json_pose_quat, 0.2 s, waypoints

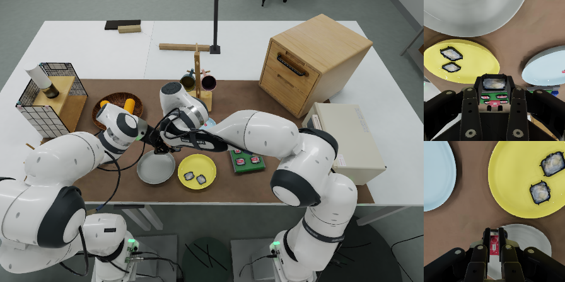R 393 108 146, 1 0 -100, -100 -2 -1, 13. L 391 151 118, 2 -64 -77, 100 2 0, 37. Camera -156 -12 1037, 53 -2 -85, -1 -100 2
{"right": {"position": [0.393, 0.108, 0.146], "rotation": [0.004, -0.713, 0.701, -0.002], "gripper": 0.013}, "left": {"position": [0.391, 0.151, 0.118], "rotation": [0.245, 0.656, 0.672, -0.239], "gripper": 0.037}}

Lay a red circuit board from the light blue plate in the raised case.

{"right": {"position": [0.393, 0.107, 0.145], "rotation": [-0.003, -0.714, 0.700, -0.002], "gripper": 0.000}, "left": {"gripper": 0.000}}
